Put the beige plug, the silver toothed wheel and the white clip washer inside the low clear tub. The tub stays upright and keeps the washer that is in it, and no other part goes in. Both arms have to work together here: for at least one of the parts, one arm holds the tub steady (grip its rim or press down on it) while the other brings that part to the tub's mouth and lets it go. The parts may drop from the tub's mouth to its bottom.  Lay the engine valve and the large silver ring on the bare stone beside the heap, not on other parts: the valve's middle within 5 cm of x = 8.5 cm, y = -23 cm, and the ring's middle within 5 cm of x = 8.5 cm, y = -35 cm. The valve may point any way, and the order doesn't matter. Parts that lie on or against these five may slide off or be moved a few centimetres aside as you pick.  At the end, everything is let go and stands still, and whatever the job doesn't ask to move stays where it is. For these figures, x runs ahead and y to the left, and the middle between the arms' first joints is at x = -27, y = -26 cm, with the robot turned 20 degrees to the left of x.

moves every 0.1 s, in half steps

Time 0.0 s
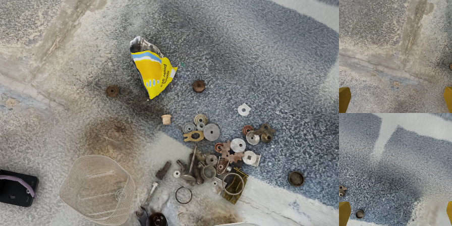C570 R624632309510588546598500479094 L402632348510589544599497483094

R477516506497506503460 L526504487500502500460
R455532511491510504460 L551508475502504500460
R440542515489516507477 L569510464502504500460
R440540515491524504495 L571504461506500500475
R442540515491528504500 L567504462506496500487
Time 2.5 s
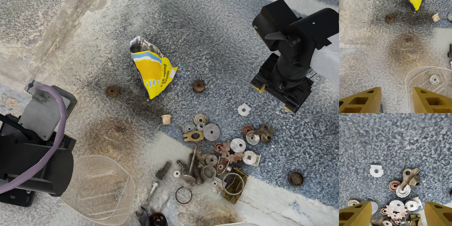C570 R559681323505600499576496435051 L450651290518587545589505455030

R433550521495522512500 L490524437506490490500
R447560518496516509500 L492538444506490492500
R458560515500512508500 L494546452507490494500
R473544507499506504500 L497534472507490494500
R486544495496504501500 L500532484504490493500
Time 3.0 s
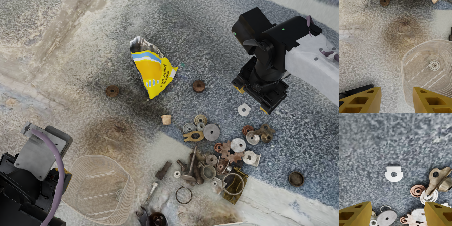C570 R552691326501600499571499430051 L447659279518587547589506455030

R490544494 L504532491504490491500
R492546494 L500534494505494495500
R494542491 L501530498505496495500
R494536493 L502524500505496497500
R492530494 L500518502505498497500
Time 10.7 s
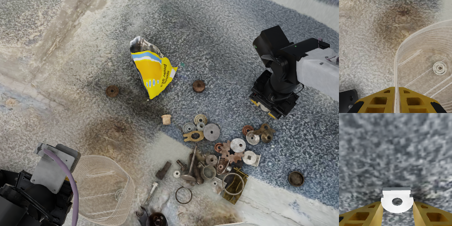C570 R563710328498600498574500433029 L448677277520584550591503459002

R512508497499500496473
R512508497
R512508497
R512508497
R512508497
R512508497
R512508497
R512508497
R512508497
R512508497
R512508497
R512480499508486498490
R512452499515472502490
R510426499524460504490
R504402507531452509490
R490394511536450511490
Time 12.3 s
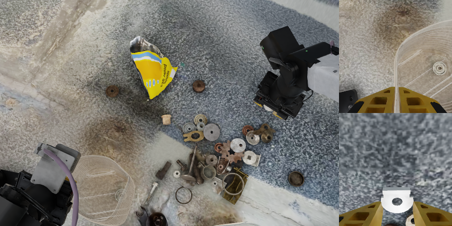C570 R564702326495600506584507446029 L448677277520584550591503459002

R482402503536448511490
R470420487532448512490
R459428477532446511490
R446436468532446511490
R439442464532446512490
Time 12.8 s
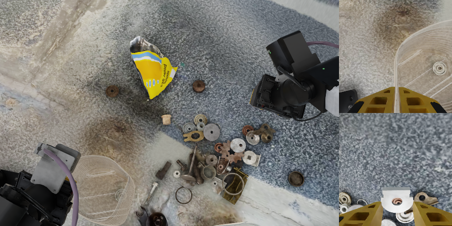C570 R556691324484596522595521477029 L448677277520584550591503459002

R436446459532446512490
R435448457532448512490
R435448457532450511490
R435448457532450511490
R435450457532450511490
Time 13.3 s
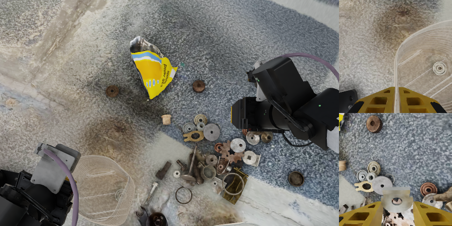C570 R542685315468589531595529512029 L448677277520584550591503459002

R437450456532450512490
R437450456532450512490
R437450454532450512490
R437450454532450511490
R436450452532450511490
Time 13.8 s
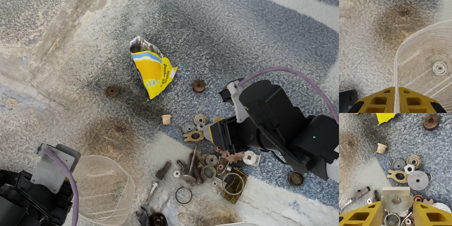C570 R528679306452581534584531545029 L448677277520584550591503459002

R437448454532450512490
R436448452532450512490
R438448452532450512490
R438450450532450512490
R438450452535450514490
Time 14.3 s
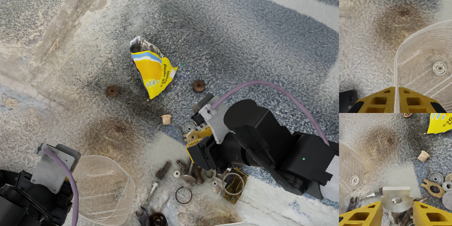C570 R513673297436571530563526573029 L448677277520584550591503459002

R438450450535450514490
R438452450534450512490
R438454450532450512490
R434454451532450512490
R430452452532450512490
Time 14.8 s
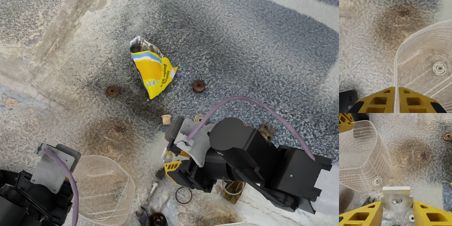C570 R501669287424562520536515592029 L448677277520584550591503459002

R425446455535448516490
R420438461536448520490
R415442466529460517490
R411450467522472513490
R406458472515484511490
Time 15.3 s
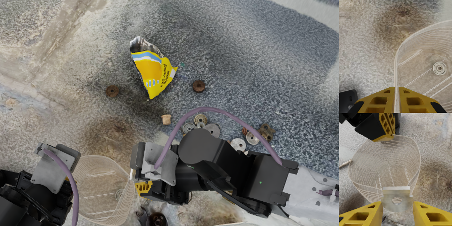C570 R485667278418556507511504599029 L448677277520584550591503459002

R409462484511492510490
R434464498511498510490
R446470506509502510490
R451474508509502510490
R448478507506502509490
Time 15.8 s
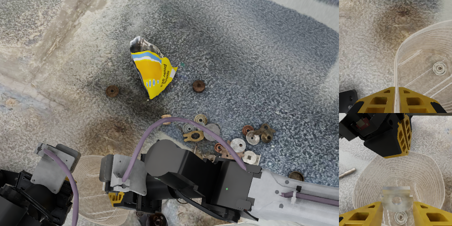C570 R473669275417556504507502600029 L448677277520584550591503459002

R463474507506502509490
R469472510506504509490
R472470511505504511490
R472476511505504511490
R478476510504502509490
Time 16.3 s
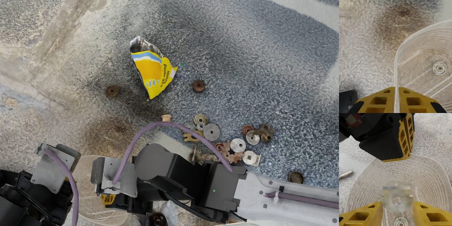C570 R470671275417555505507501600029 L448677277520584550591503459002

R480476509504502507490
R480478509504502507490
R478476510504502509490
R478474510504502509490
R480474509504502509490
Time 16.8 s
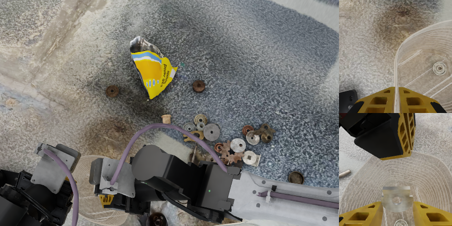C570 R469674275417556505507501600029 L448677277520584550591503459002

R482470509504502509490
R484468508504502507490
R485468508504502507490
R484468508504502507490
R484468508504502507490
R484468508504502507490
R485468508504502507490
R485466508504502507490
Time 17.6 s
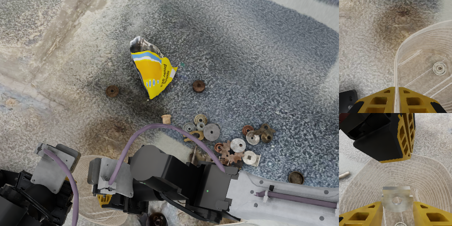C570 R468674275417555505507501600029 L448677277520584550591503459002

R487472507504502507490
R489474507503502505490
R491476506503502505490
R491474506501502506490
R491476504501502506490
R491476506501502506490
R491476506503502505490
R491476504503502505490
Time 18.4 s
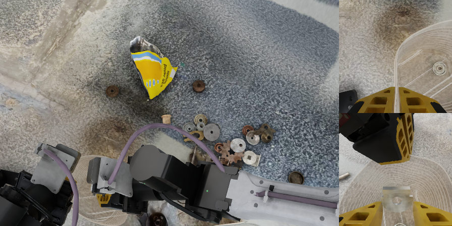C570 R468673276417555506508501600029 L448677277520584550591503459002

R491476506503502505490
R491476504503500505490
R491474506501500506490
R491474506501500506490
R491474506503502505490
R491476506503502505490
R491474506503502505490
R491474506501500506490
R491474506501500506490
R491476506501500506514
R491476506503502505513
R491476506503502505511
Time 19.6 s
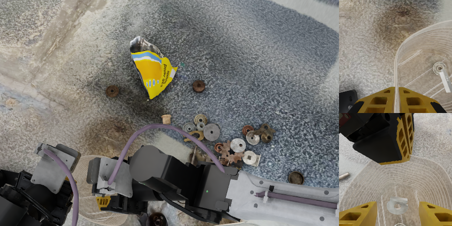C570 R468673275417555506508500600040 L448677277520584550591503459002

R492476508503502505500
R491476506501500506500
R491476506501500506500
R491476506503500505500
R491476506503502505500
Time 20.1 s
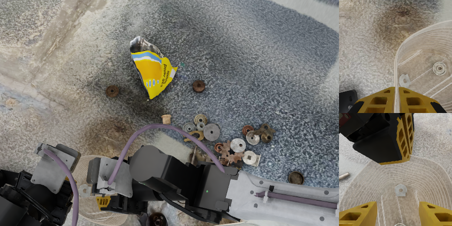C570 R468673275417555506508500600040 L448677277520584550591503459002

R491476506503502505500
R491476506503502505500
R491476506501500506500
R491474506501500506500
R491474506501500506500
R491476506503502505500
R492476508503502505500
R491476506503502505500
R491476506501500506500
R491476506501500506500
R491476506501500506500
R491476506503502505500
R491476506503502505500
R491476506503502505500
R491476506501500506500
R491476506501500506500
R491476506501500506500
R492476508503502505500
R491476506503502505500
R491476506503502505500
R491476506503500505500
R491476506501500506500
R491476506501500506500
R503450505503502505480 L500502498498500500531
R514422507503502505480 L500502498498500500531
R529404507501506506490 L500496502501498498518
R536382511501510510500 L504490507504498493500
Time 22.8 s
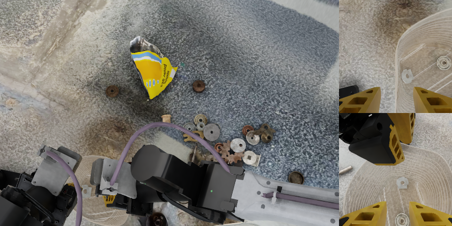C570 R471672274420560505508502600021 L447678276517586547591505458032

R539392517494524508500 L506460509504498493500
R542414518488534503500 L506430509504496491500
R545436524483544498500 L519404510503498487500
R548446527481548497500 L534394510499500482500
R550446524481548499500 L551416530498514484500
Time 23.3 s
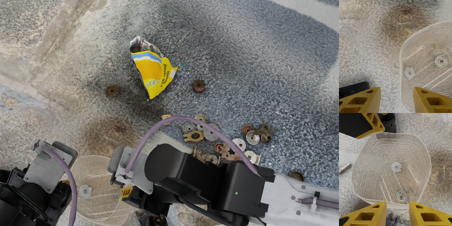C570 R482667276428568514529511595021 L447668276515587547589508456032

R549442523482550501500 L565438552498526486500
R549442521484550500500 L571454567500538492500
R549442521483550498500 L569456569503546495500
R549444521483550498500 L567462570506552499500
R547446521482550501500 L567464568506554499500
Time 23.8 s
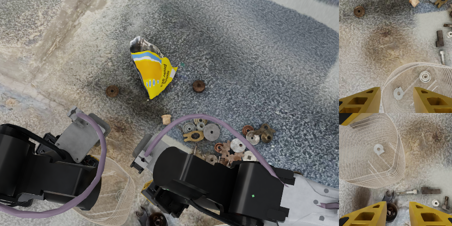C570 R494667278444580522557518580021 L461665288526589537579503438032

R547446521484550502500 L565470568506554499500
R549448523484550500500 L564476566504554501500
R552450524484550500500 L565484562505554503500
R550452524484550500500 L569490559502554501500
R550454524484552500500 L572492556501552498500
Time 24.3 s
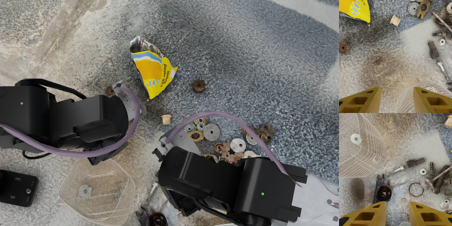C570 R506667277461589523579519559021 L474668302532591524555502417032

R551458528484554500500 L572494556501550496500
R549466529485554498500 L572496554503548495500
R549474529485552498500 L572498554502548493500
R546484527484552496500 L572502554502548493500
R546494525482550492500 L572504556502546493500
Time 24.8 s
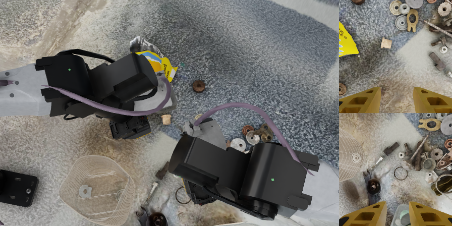C570 R517666279477595520594516530021 L487676312535593509527499404032

R543502522481550490500 L565514554502544493500
R542508518479550491500 L560522551502540491500
R539514515479550491500 L548534541504526491500
R538516513479550491500 L540540535506514490500
R534518512477548491500 L523542525506504492500
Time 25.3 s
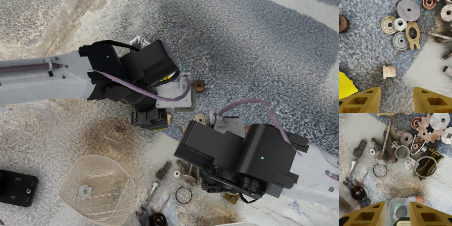C570 R527672280494599510600506499021 L498688318539592499504498400032

R532520511477548491500 L503552520
R529528509480544493500 L492550517502492501500
R526536506482540492500 L490542519502492501500
R528554503486528495500 L495526520502490500500
R529570501490518494500 L495516520502490500500
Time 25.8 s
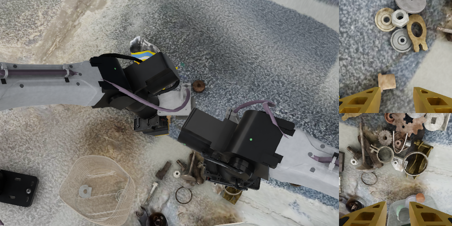C570 R531680281500600500597500476021 L498698318539592498502498400032

R525556500493510496500 L495506520502490500500
R520546499495506497500 L495502522504490499500
R515540502 L497502521504490499500
R515540502 L497502521504490499500
R515526502 L495500522504490499500
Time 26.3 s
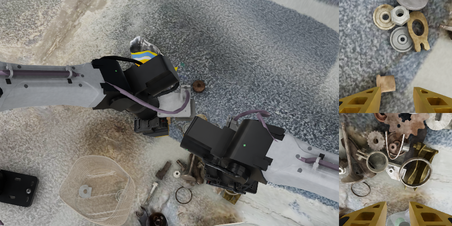C570 R532689281501600499597499474021 L498700318539592498502497400032

R515524502 L495496522504490499500
R513522503 L495494522504490499500
R513524503 L497494521504490499500
R513520503 L497494521504490499500
R513518503 L497494521504490499500
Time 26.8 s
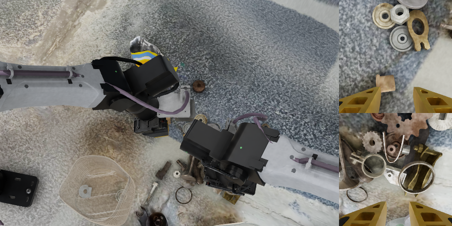C570 R532693281501600499597499474021 L498700318539592498502497400032

R514520505 L497494521504490499500
R513518503 L497494521504490499500
R515516502 L497494519502490500500
R513514503 L498494515502492500500
R513512503 L499494511502494500500
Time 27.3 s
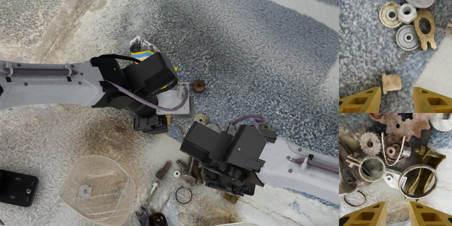C570 R532695281501600499597499474021 L497700320539592499503498400032

R513508503 L500494506502494500500
R513506503 L500494506502494500500
R513506503 L500494506502494500500
R514504505 L500494506502494500500
R514504505 L501494506
R511504503 L501494506
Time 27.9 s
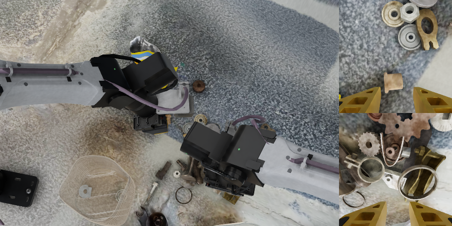C570 R533696281501600499597499474021 L497700320539592500505498400032

R511504503 L501494504
R511504503 L502494501
R511504503 L502494501
R511504503 L502494501
R511504503 L502494501
R509502502 L502494501
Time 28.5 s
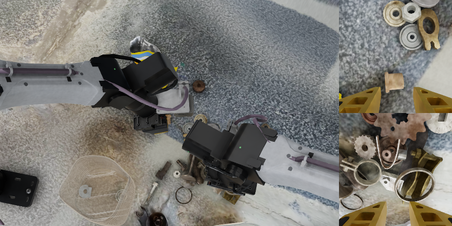C570 R534696281501600498596498473021 L497700320539592501506499400032

R504500501 L502494501
L502494501
L502494501
L502494501
L502494501
L502494501
L502494501
L502494501
L502494501
L502494501
L502496501
L502494501
R496510499 L503508503502494500517
R494520500 L503520505502490500517
R496524499 L500528502500488500508
